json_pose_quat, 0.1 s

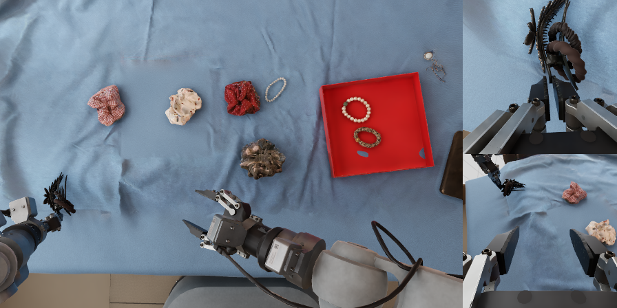R 392 95 247, 28 78 -56, 94 -34 -1, 60. L 343 462 58, 12 15 -98, 40 -91 -8, 6. Camera 459 -1 855, 5 4 -100, 1 -100 -4
{"right": {"position": [0.392, 0.095, 0.247], "rotation": [0.270, -0.726, -0.506, -0.381], "gripper": 0.060}, "left": {"position": [0.343, 0.462, 0.058], "rotation": [0.059, -0.975, -0.201, -0.076], "gripper": 0.006}}

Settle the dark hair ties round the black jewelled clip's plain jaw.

{"right": {"rotation": [0.270, -0.726, -0.505, -0.381]}, "left": {"position": [0.359, 0.465, 0.079], "rotation": [0.081, -0.980, -0.183, -0.008], "gripper": 0.000}}
